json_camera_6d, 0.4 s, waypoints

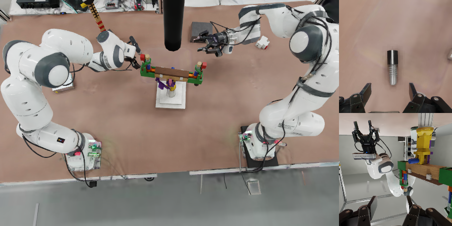R 149 -366 1020, -92 30 -24, 35 90 -25, 54. L -214 -330 1243, 31 11 95, 48 84 -25, 68. Camera 1164, 0 -29 -96
{"right": {"position": [0.149, -0.366, 1.020], "rotation": [-0.144, 0.312, 0.939, 0.354, 0.902, -0.245], "gripper": 0.054}, "left": {"position": [-0.214, -0.330, 1.243], "rotation": [0.823, -0.529, -0.207, 0.479, 0.842, -0.249], "gripper": 0.068}}

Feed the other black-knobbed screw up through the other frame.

{"right": {"position": [0.149, -0.366, 1.020], "rotation": [-0.147, 0.316, 0.937, 0.357, 0.901, -0.248], "gripper": 0.054}, "left": {"position": [-0.216, -0.329, 1.239], "rotation": [0.824, -0.528, -0.205, 0.478, 0.842, -0.250], "gripper": 0.068}}
